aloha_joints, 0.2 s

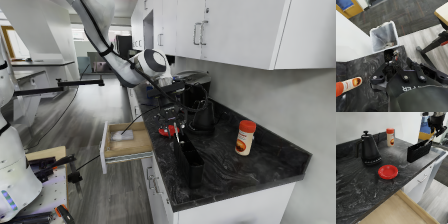R joints -7 11 5 -127 -46 127 -26, 523 -131 400, -5 -56 -83, -84 47 -27, 45. Camera 202 -582 710, 49 79 -37, 85 -53 2
[-0.126, 0.195, 0.094, -2.218, -0.802, 2.214, -0.455, 0.51]

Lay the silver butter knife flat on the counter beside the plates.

[-0.118, 0.195, 0.094, -2.221, -0.861, 2.249, -0.434, 0.52]
